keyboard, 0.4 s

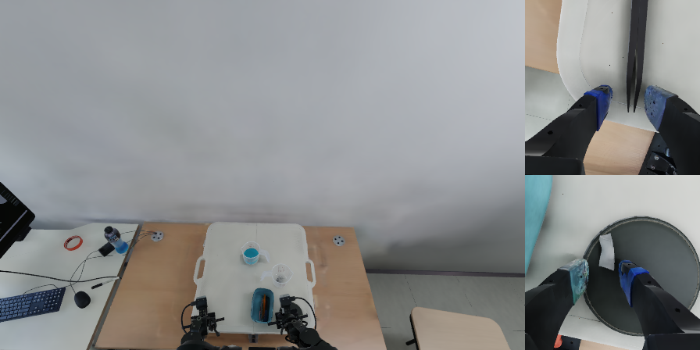R 133 1222 346, -10 84 53, 98 -1 20, 24. L -204 1226 313, -8 94 34, 98 1 21, 27. Camera 1238, 2 72 70, 100 -3 0

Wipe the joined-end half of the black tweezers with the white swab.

R> d1 w2 x24 L> d1 w1 x27
